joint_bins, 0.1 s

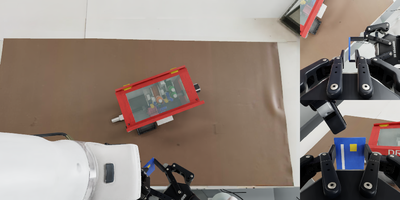R joints 45 -40 6 -148 2 173 24, 331 15 440, 58 69 -43, 60 -72 -35, 54. L joints -35 -10 -2 -87 -26 83 0, 348 37 483, -18 -40 -90, -58 -69 43, 24. Camera 451 20 890, 14 -2 -99, 0 -100 2

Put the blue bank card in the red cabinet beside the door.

128 128 128 128 128 128 128 38 128 127 128 126 128 130 128 68
